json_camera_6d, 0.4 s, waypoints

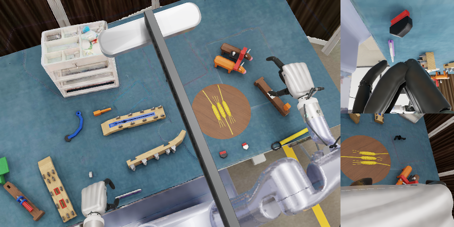R 318 -116 1161, -69 -5 72, -15 -96 -22, 96, tips -20 76 137, -31 154 143, -31 74 86, -43 74 67, -58 71 57. L -182 264 1204, 70 -2 72, -33 -89 30, 31, tips 21 95 119, 44 117 142, 34 77 77, 47 83 63, 62 81 51. Camera 1262, 0 -35 -94
{"right": {"position": [0.318, -0.116, 1.161], "rotation": [-0.709, 0.261, -0.655, -0.154, -0.964, -0.218], "gripper": 0.096, "thumb": [-0.020, 0.076, 0.137], "index": [-0.031, 0.154, 0.143], "middle": [-0.031, 0.074, 0.086], "ring": [-0.043, 0.074, 0.067], "little": [-0.058, 0.071, 0.057]}, "left": {"position": [-0.182, 0.264, 1.204], "rotation": [-0.633, 0.447, 0.632, -0.333, -0.894, 0.299], "gripper": 0.031, "thumb": [0.021, 0.095, 0.119], "index": [0.044, 0.117, 0.142], "middle": [0.034, 0.077, 0.077], "ring": [0.047, 0.083, 0.063], "little": [0.062, 0.081, 0.051]}}

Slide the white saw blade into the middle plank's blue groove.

{"right": {"position": [0.318, -0.116, 1.161], "rotation": [-0.709, 0.261, -0.655, -0.154, -0.964, -0.218], "gripper": 0.096, "thumb": [-0.020, 0.076, 0.137], "index": [-0.031, 0.154, 0.143], "middle": [-0.031, 0.074, 0.086], "ring": [-0.043, 0.074, 0.067], "little": [-0.058, 0.071, 0.057]}, "left": {"position": [-0.159, 0.270, 1.216], "rotation": [-0.608, 0.463, 0.644, -0.327, -0.886, 0.328], "gripper": 0.029, "thumb": [0.021, 0.095, 0.119], "index": [0.044, 0.117, 0.142], "middle": [0.034, 0.077, 0.077], "ring": [0.047, 0.083, 0.063], "little": [0.062, 0.081, 0.051]}}
